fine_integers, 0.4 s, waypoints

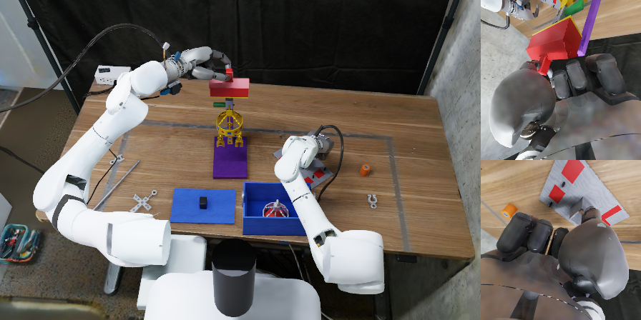R 591 -182 80, 20 16 -97, -67 74 -2, 54, tips 6 -129 241, 10 -197 245, 17 -136 140, 37 -141 133, 51 -143 120. L 575 97 454, 8 -76 -65, 99 11 0, 17, tips -34 150 235, -33 174 236, -8 145 143, 13 145 141, 30 153 122. Camera -339 -14 1292, 59 5 -81, 9 -100 1
59076,-18237,8012,-10388,26958,1148,5369,610,-12887,24111,986,-19701,24480,1682,-13602,13965,3659,-14054,13257,5097,-14301,11977,57481,9685,45405,15985,17872,-7413,1672,-3371,14976,23531,-3267,17419,23642,-786,14466,14270,1258,14467,14074,2967,15270,12207

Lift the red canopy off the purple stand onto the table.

58033,-17833,9012,-10905,25668,866,3565,944,-13751,23921,1327,-18596,24300,1682,-13603,13964,3659,-14054,13257,5097,-14300,11978,54401,10400,43405,16011,17871,-7349,0,-3370,14975,23532,-3265,17416,23641,-786,14466,14270,1259,14465,14076,2968,15270,12207
